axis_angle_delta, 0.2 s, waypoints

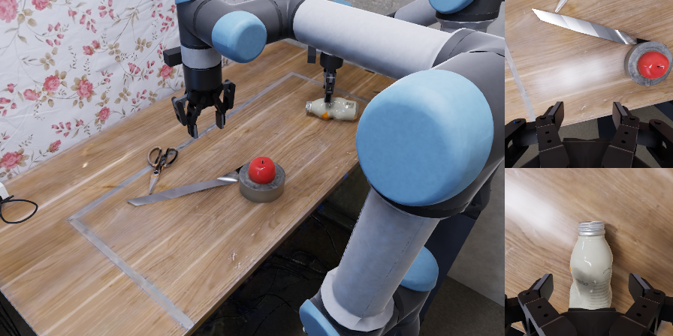R 503 -342 95, 0 0 -100, 54 -84 0, 85. L 470 261 303, 0 0 -100, -28 -96 0, 56. Camera -64 775 824, 47 -59 -66, -78 -63 1

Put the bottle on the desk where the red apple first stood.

right position: -0.1 0.2 -3.7; rotation: 0.15 0.33 0.93 0.4
left position: 0.0 0.0 0.0; rotation: 0.14 0.24 0.96 0.1; gripper: 5.6
